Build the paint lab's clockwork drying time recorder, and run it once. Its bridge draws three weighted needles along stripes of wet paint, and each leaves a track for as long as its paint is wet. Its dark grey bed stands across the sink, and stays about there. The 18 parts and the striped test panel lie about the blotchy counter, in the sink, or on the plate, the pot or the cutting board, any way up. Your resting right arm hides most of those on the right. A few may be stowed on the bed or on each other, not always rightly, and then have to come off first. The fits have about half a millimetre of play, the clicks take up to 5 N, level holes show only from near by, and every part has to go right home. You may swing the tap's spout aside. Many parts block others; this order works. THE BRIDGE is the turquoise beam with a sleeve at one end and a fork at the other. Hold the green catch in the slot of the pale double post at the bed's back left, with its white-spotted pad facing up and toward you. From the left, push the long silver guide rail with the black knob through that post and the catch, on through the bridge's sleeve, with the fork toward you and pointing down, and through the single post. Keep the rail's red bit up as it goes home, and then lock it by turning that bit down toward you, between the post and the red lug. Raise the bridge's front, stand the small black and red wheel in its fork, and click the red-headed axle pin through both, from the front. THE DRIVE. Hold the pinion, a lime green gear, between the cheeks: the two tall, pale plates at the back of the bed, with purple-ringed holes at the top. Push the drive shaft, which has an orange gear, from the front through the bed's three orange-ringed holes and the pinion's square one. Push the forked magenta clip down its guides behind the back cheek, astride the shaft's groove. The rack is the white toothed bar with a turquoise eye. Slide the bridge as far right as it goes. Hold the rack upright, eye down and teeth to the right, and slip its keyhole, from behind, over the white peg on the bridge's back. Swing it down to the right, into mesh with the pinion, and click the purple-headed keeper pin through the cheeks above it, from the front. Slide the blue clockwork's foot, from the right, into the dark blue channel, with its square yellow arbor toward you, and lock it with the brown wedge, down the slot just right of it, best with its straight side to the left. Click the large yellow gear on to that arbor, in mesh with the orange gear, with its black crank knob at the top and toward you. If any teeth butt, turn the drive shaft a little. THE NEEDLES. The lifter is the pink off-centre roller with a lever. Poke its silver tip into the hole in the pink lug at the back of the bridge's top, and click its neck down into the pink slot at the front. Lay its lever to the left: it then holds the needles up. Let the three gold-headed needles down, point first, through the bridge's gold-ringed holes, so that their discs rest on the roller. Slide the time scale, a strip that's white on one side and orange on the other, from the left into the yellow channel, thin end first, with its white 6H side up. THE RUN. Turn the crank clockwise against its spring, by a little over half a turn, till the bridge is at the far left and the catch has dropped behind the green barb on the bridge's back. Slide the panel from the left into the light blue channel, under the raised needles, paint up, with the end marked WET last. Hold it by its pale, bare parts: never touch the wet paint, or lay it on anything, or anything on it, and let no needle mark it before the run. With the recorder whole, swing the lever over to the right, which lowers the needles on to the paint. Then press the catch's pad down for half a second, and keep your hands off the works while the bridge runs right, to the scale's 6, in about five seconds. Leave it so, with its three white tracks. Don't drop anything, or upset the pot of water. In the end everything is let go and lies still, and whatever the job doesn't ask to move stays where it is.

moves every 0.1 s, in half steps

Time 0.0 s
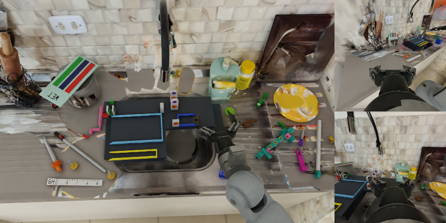C562 R536695361485526595599500516102e603704221 L339696290537559572587503452102e361666166

R507502495493494497500 L510508521500500500460
R514502489487488494500 L518516544502498500460
R541498481475478486500e588382505 L539528581504500497460
R556502470462468482500e621300507 L551538605503500495469e467486544
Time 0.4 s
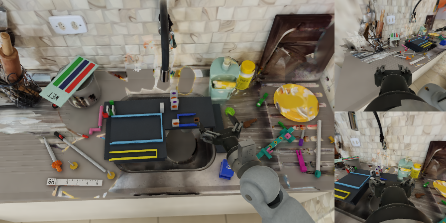C562 R538698356472542587595500531102e613687221 L343700303536557574589503454056e359667171

R589494466459464473500 L559542616502500498481e461480554
R602496458454460471500 L556548612502500498490
R621502448459466473500e524210486 L557546614
R634506444463472476500 L552546613504498497500
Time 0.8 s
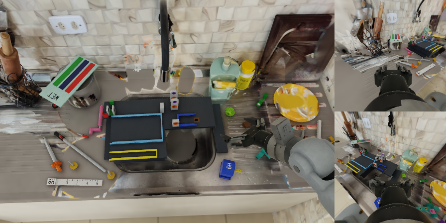C562 R554698344458570558581500558102e626634221 L354708327537555575589503455042e351664185

R627512447474486480500e473366476 L550546613
R593504465486494490500e476424480 L552548611502498498500
R545502480493498497500 L548546613504498497500
R524500498 L546550612502498498500
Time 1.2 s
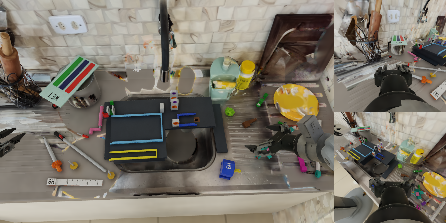C562 R569699338460577549578501563102e621615218 L366717351537551578590501456042e344653207

Re483456509 L542552610500496498500
Re478444514 L537552609
R508506499 L526552579498498502500
R504504499 L516538556
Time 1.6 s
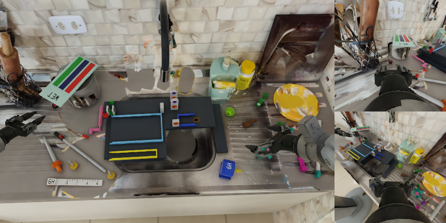C562 R570699338460578549578501562102e619609219 L375725371537550579591500458042e345634237

Re487472508 L501520526
Re485468509 L498502513
R504504499 L494500501
Le497508494
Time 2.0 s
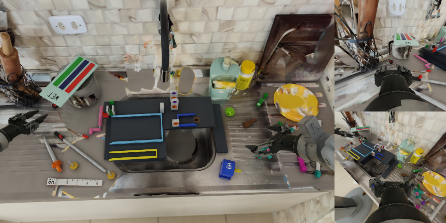C562 R570699338460578549578501562102e618607220 L375726373536550579591501458042e347633242

hold
hold
hold
hold
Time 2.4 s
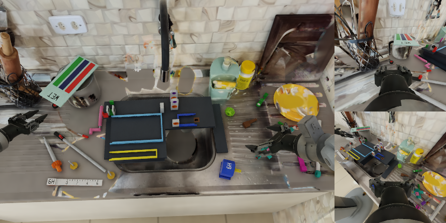C562 R570699338460578549578501562102e618606220 L375726373536550579591500458042e346634241

hold
hold
hold
hold
L504506513
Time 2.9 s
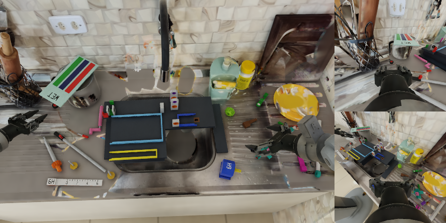C562 R570699338460577549578501562102e618606220 L375727374536550579591500458042e347634242

L506514525
L511520541502498502500
L512522545
L513520538
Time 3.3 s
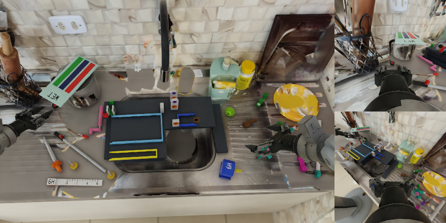C562 R570699338460577549578501562102e618606220 L377731381535550579591501459042e350634251

L505510526
L503510520
L508510521
L510508521
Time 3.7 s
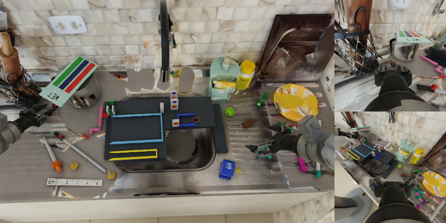C562 R570699338460577549578501562102e618606220 L378734385535550580591501459042e352635256

L507504517
L506504513
L508504511
L508504511
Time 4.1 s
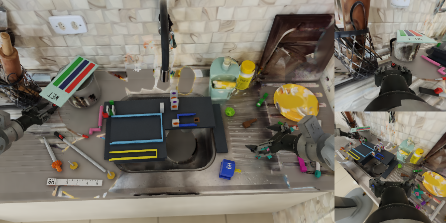C562 R570699338460577549578501562102e618606220 L379735387535550580591501459042e354636259

L506504511
L506502513
L506500509
L505498503
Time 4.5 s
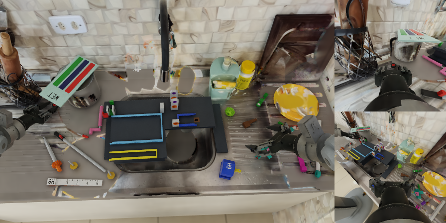C562 R570699338460577549578501562102e618606220 L379736389535550580591501459042e355637261

L502498502
L502498502
L502498502
L502498502
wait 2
L502500502498500500460
L502500500498500500460
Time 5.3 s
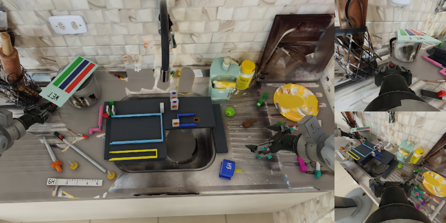C562 R570699338460577549578501562102e618606220 L380736389535550579591501459028e355637261

L500498500500500500470
L500500500500500500474
L500500500500500500474
L500502498500500500474
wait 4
L500484500
L500468500
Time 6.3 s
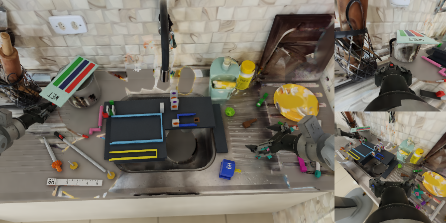C562 R570699338460577549578501562102e618606220 L380734389535550579591501459026e354636259

L494442491
L490430477
L491436451501504504490
L500450429502508510490
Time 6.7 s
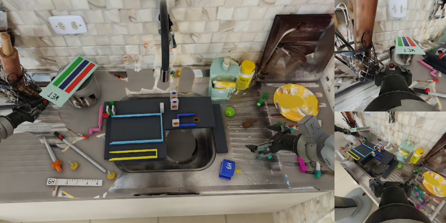C562 R570699338460577549578501562102e618606220 L377721382535551579590505457026e349631248

L542470413504524524490
L584478410506540535490
L609478414507546541490e481518426
L609480416508546543490e484526434
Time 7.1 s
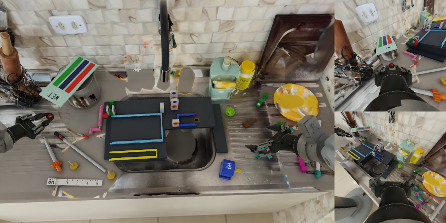C562 R570699338460577549578501562102e618606220 L390719363539559571570530436026e344632231

L614478423508548543490
L613478427508550545490
L610482432508550545490
L608484434508548545490
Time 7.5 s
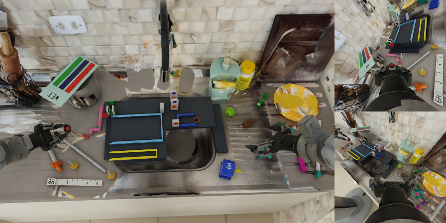C562 R570699338460577549578501562102e618606220 L411716349540569560530552420026e344631228

L609484440508550547490
L608484444508550547490
L603486453509550549490e537420573
L604486457509550549490e553414584
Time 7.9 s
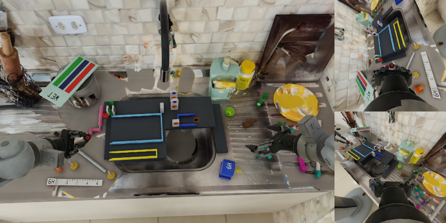C562 R570699338460577549578501562102e618606220 L431713339533579552481559422026e351616240

L603488464507550550490
L600488470507550550490
L598486481509548549490
L597488485509548549490
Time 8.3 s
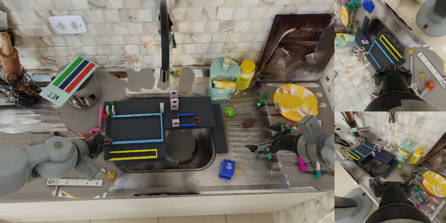C562 R570699338460577549578501562102e618606220 L451710334520586546436547440026e372596259

L596486493509550549490
L594484502509548549490e646440566
L595482512510548547490e648456555
L598484517510548547490
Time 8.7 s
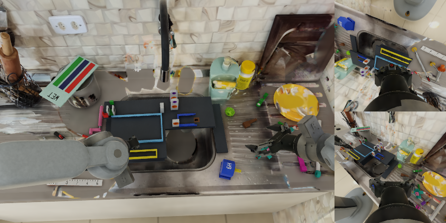C562 R570699338460577549578501562102e618606220 L469708334505588547406521471026e401584272

L587490523508544543490
L584496526507540541490e609512542
L548520520506522523490e549542550
L525546506503506504490
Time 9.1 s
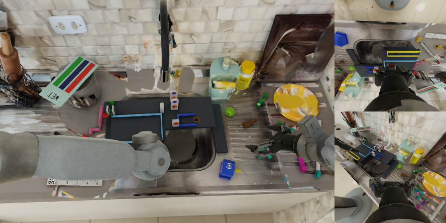C562 R570699338460577549578501562102e618606220 L482710337496586550400499494026e420585280

L500532502
L502510500e494514511
L503498504e489510506
hold
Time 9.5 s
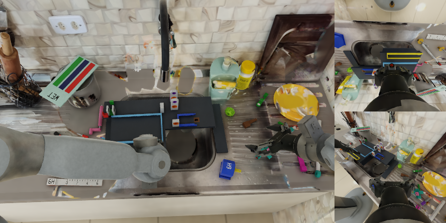C562 R570699338460577549578501562102e618606220 L482713337496586550400499494026e420589283

L502496502
L503496504
L502496502
L500498502
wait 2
L504504497
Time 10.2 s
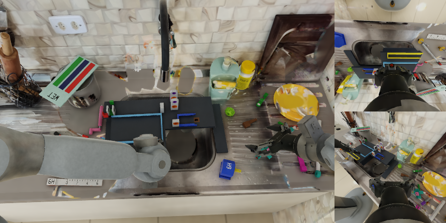C562 R570699338460577549578501562102e618606220 L482713337496586551400499493026e420589284

L509510494
L513516492498502500490e484536525
L511514492e475544529
L509512492
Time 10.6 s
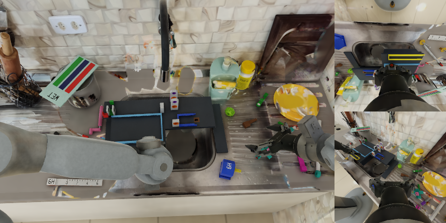C562 R570699338460577549578501562102e618606220 L484715336496586550400499494026e418595287

L509508494
L507508495e487528517
L507510495e483536519
L509512492498502498490
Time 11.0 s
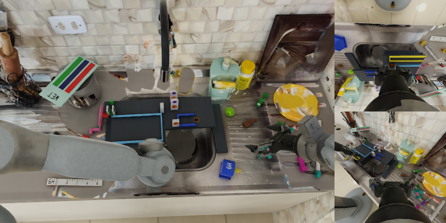C562 R570699338460577549578501562102e618606220 L485716335496586550400499494026e417599290

L506506497
L504504497
L502502498e491516508
Le491516508
